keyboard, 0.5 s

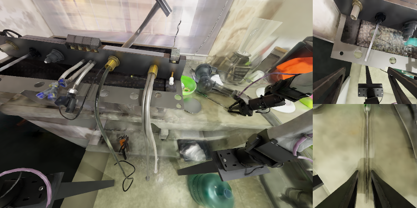R 470 448 323, -40 87 30, 62 2 78, 27. L -490 149 226, -5 89 45, 99 -2 14, 90. Camera 463, 5 80 60, 100 -6 0

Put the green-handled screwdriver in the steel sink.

R> x1
